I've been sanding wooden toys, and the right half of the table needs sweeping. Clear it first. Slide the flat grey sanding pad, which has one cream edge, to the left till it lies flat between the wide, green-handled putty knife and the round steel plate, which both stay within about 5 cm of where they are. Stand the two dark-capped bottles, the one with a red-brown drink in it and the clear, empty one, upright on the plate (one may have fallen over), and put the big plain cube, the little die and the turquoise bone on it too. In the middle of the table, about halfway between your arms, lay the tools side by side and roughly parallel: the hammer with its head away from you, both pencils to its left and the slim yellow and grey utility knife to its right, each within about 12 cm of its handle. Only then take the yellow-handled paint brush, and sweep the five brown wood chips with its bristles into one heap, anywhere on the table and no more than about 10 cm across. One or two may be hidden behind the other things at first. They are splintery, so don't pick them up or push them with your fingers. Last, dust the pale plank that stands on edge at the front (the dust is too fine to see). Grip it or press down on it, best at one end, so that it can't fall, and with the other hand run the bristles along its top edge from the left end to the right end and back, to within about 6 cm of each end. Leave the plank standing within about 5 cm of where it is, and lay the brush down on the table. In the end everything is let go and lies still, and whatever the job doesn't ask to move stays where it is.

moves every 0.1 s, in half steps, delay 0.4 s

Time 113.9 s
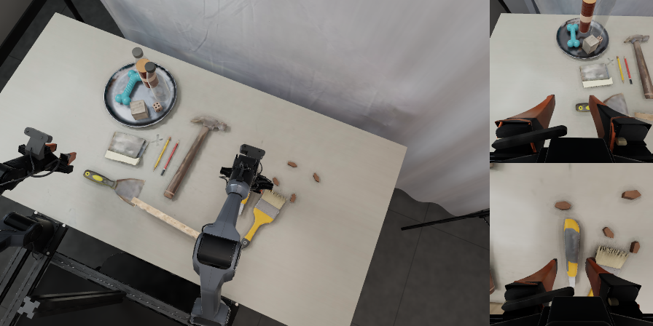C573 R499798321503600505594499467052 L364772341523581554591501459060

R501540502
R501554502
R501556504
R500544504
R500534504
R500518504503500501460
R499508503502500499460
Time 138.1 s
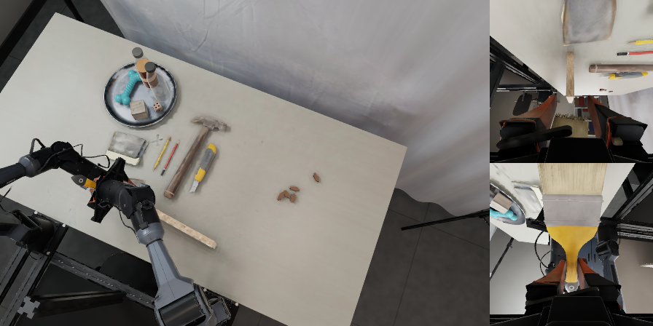C573 R398748308431566530469510405020 L412783307568564463548499587054

R498514507 L503502490
R498514507 L503502490
R498514507 L503502490
R498514505 L501500491
R498514505 L500500494
R500512504 L500500494
R499510503 L500500494
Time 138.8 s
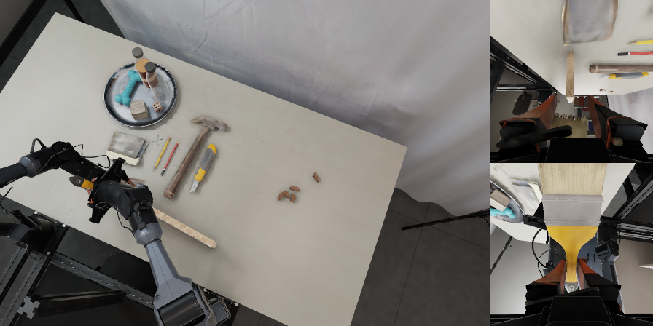C573 R397748308431566530469510405020 L412783307568563463548499588054

R499510503 L500500494
R499510503 L500500496
R499510503 L500498496
R499510503 L500498496
R499508503 L500498496
R499506503 L500498496
R498506501 L499498496
R498506501
R498506501
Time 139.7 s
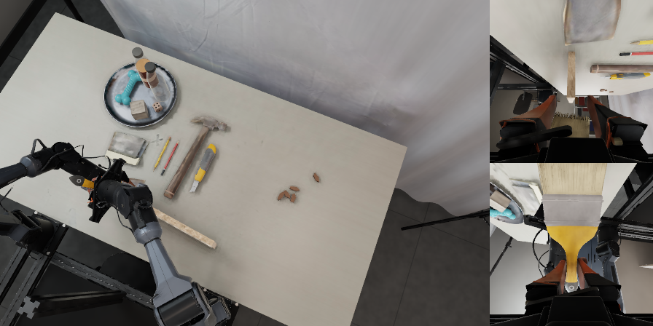C573 R397749308432567530469510406020 L412783307568563462549500587054

R501506502
R501506502
R500504500
R500504500
R500506500
R500504500
R522508502505490492490
R544512504512480481490
R580520508523466464490
R609524510529454453490
R630524517536446443490
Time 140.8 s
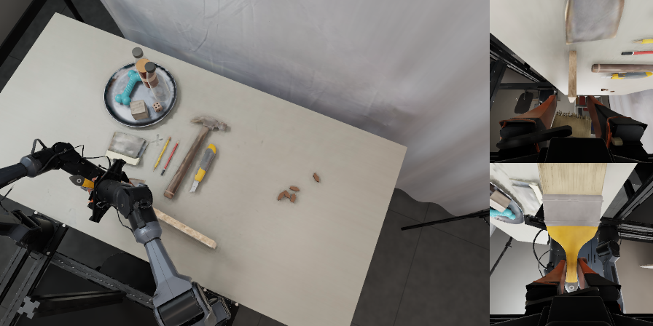C573 R398749309432567530470511405020 L412783306568563462549500587054

R643524521539442438490
R646520524539438438490
R647520525538438436490
R647518527535436435490
R648518529533436434490
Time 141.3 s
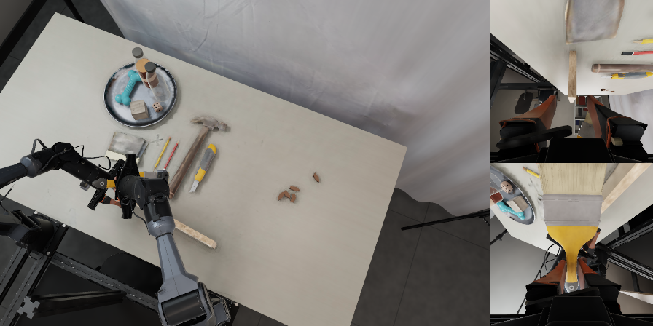C573 R418754312445579526504533406020 L412783306568563462549500587054

R653514530528434434490
R653510530526434432490
R656502526521434432490
R655498524519434431490
R657490519512434429490
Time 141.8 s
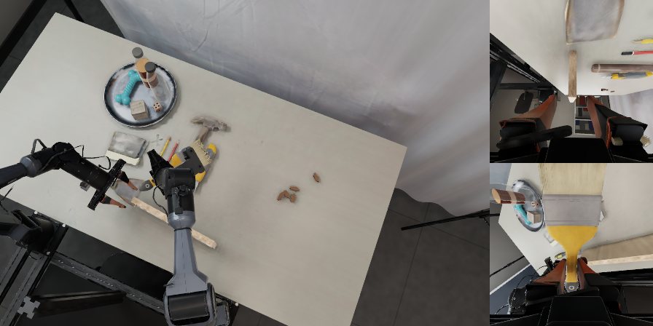C573 R446757318469591529558542430020 L412783306568563462549500587054

R658486515507434429490
R660480510501436429490
R662478509498436428490
R663476506492438428490
R662476505487438428490
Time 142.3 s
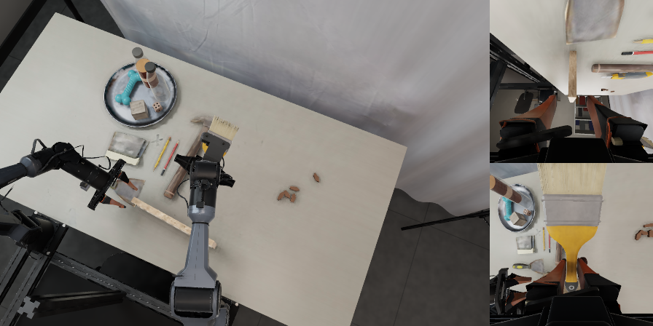C573 R475757323496594533595514471020 L412783306568563462549500587054

R663476506483440427490
R664474508479440427490
R661478513475442428490
R660482516471442430490
R657492519465444432490
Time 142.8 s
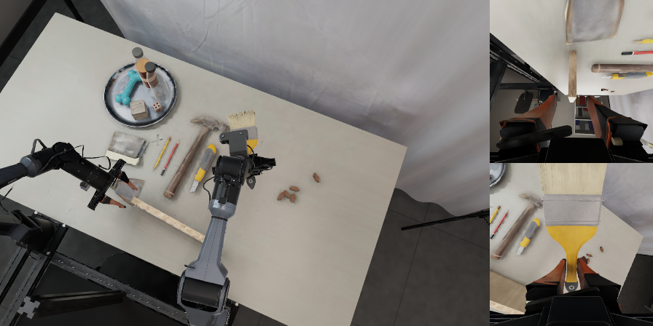C573 R506754324524591533594470517020 L412783306568563462549500587054

R654498523462444433490
R650508524458446435490
R647514525454446436490
R641522528453446439490
R635528530450446442490
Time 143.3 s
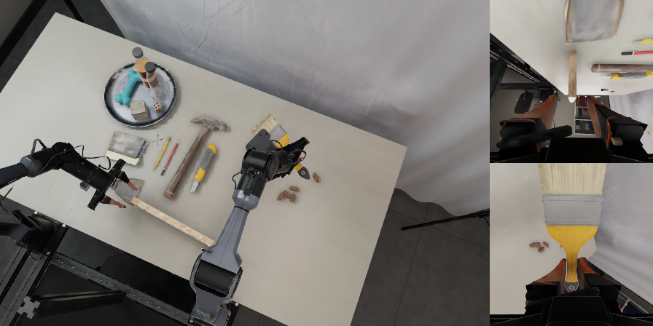C573 R537754327549582530556444561020 L412783306568563462549500587054

R630540532449446445490
R624548532447444445490
R610556531448446449490
R601560528450448453490
R581562523457456461490
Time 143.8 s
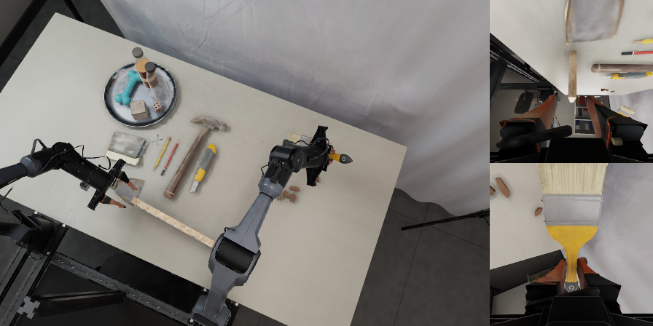C573 R564763333566570528505458591020 L412783306568563461549500587054

R567562517464464467490
R545550511477476479490
R528538506488486485490
R509514496495494491490
R493504488
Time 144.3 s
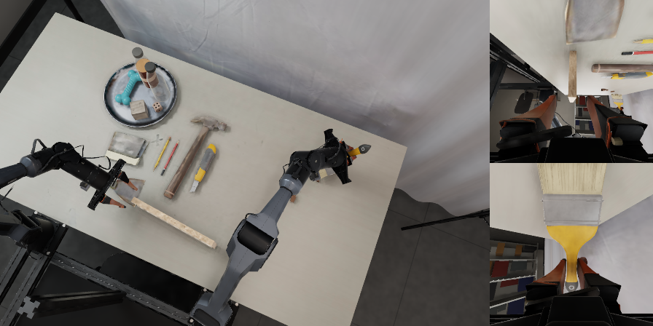C573 R582780339572562532465493593020 L412783306568563461549500587054

R474508478496500500490
R459512471
R444514466495502504490
R433514465495502504490
R429514465
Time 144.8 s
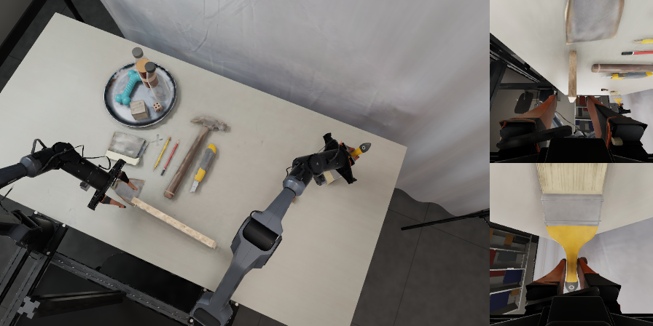C573 R583784339573559534459499591020 L412783306568563461549500587054

R429512465497500503490
R437510468
R444508472496500501490
R468504482
R485502489
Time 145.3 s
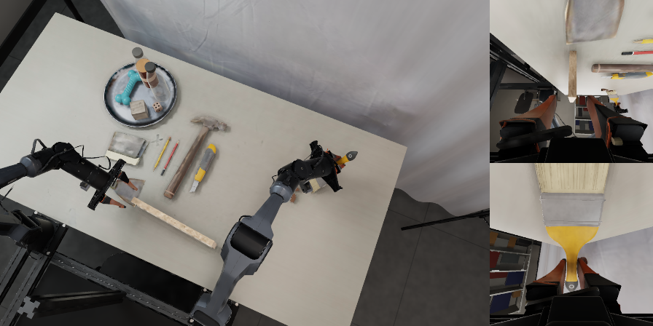C573 R570785333572562532459499591020 L412783306568563461549500587054

R496500491
R499500492
R499500492
R499500492
R499500492
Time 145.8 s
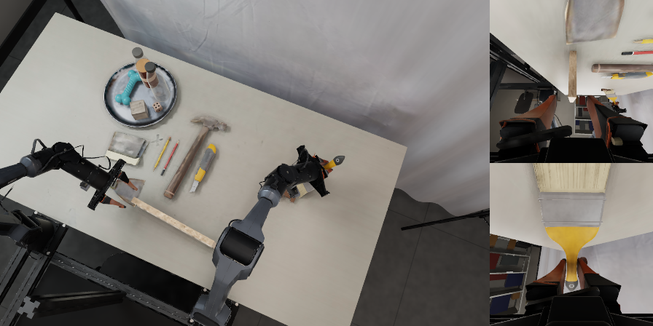C573 R563786331571563533458499591020 L412783306568563461549500587054

R499500492
R499500492
R499500492
R502500493
R502500495
R502500495
R502500495
R502498495
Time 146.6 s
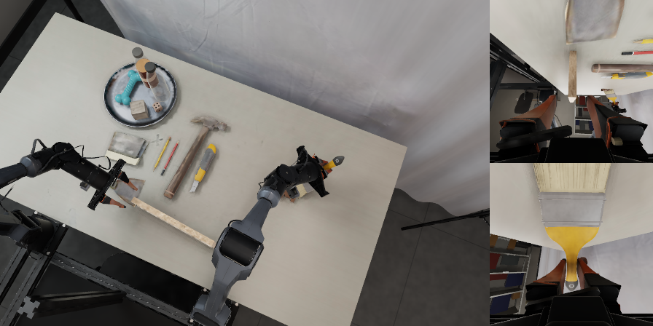C573 R563786330571563533458499591020 L412783306568563461549500587054

R503500497
R503500497
R502500495
R502500495
R503500497
R503500497
R493500492
R485502489498502501490
R495482493
R513460499
R520414503506510504490
R524372508514518508490
R522392502513518506490
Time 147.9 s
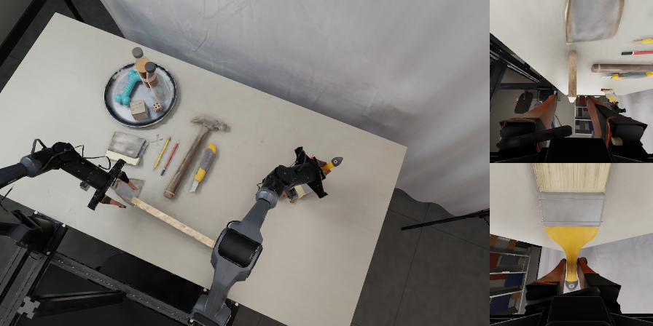C573 R561786330570563533458500591020 L412783306568563461549500587054

R516434496508512503490
R512476491503506501490
R512490491
R512488493
R511488494
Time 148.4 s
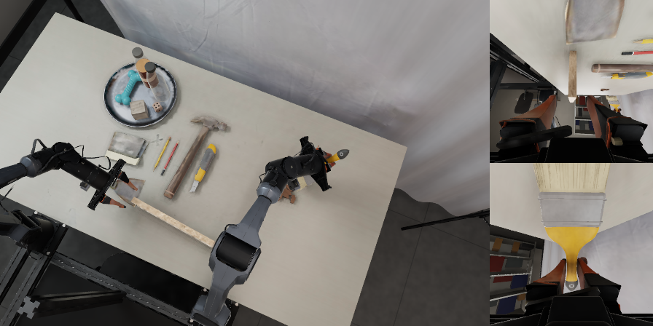C573 R563772332570564531464494593020 L412783306568563461549500587054

R511488494
R511488496
R511488496
R511488494
R511488494
R511488494
R511488496
R476478488517524517490
R442466482532542533490
R407468475541560546490
R384474478545564551490
R374488473543566552490
R370500468541570553490
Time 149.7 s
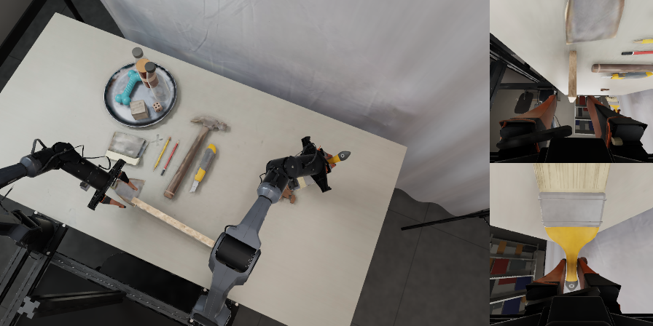C573 R560771329568568527474488596020 L412783306568563461549500587054

R368508463537572552490
R365512461535574553490
R365508466533574554490
R366506468531574554490
R364502475530574555490
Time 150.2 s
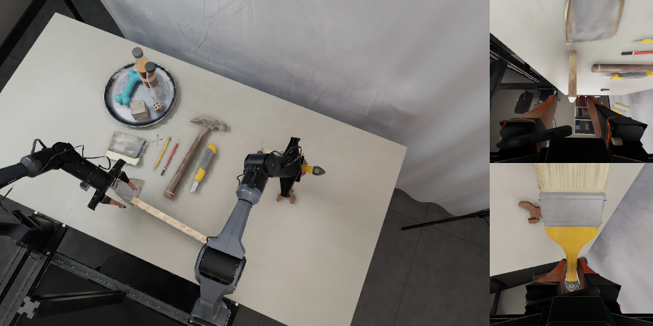C573 R535769323553582519528461588020 L412783306568563461549500587054

R364498479530574555490
R361494484525574555490
R360490487524574557490
R361486489520574559490
R361484489516574560490
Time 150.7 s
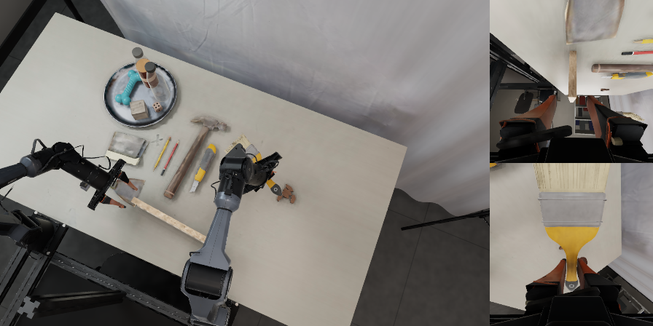C573 R508770317531594516579465551020 L412783306568563461549500587054

R362482486510574560490
R361482484505574562490
R361480482498574563490
R362478482494574562490
R363476484489574562490
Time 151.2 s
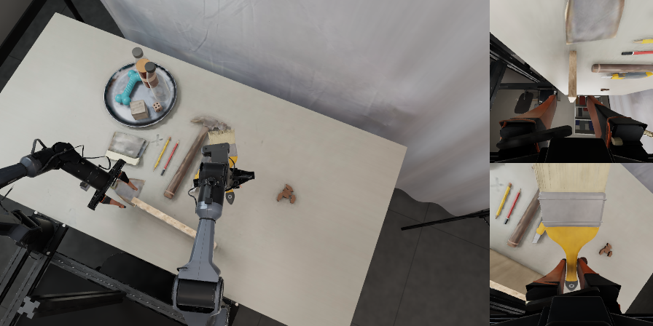C573 R480767315505598520600495500020 L412783306568563461549500587054

R364472486487572561490
R364468492485572561490
R364466498482572560490
R366462502480572561490
R366460502476570561490
